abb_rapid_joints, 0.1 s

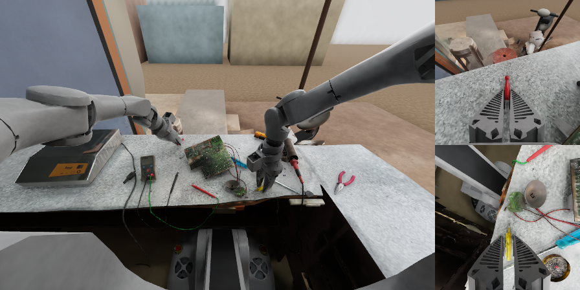R joints 27 -34 -140 -105 33 -24 45, 221 -171 18, 0 -1 -100, 90 44 0, 28. L joints 5 31 103 -42 -91 35 -8, 533 254 25, 55 -17 -81, -31 -95 0, 14. Base. Camera -231 25 573, 81 0 -59, 0 -100 1
T_ROB_R: MoveAbsJ [27.2,-33.5,-140.5,-104.5,33.1,-24.4,44.9], vmax, fine, tool0;
T_ROB_R: g_MoveTo 27.9;
T_ROB_L: MoveAbsJ [4.8,31.3,103.4,-42.3,-90.8,34.8,-8.1], vmax, fine, tool0;
T_ROB_L: g_MoveTo 14.2;
Set_base [0.0,0.0,0.0];

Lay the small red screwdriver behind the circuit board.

T_ROB_R: MoveAbsJ [27.2,-33.5,-140.5,-104.4,33.1,-24.4,44.9], vmax, fine, tool0;
T_ROB_R: g_MoveTo 21.0;
T_ROB_L: g_MoveTo 31.5;
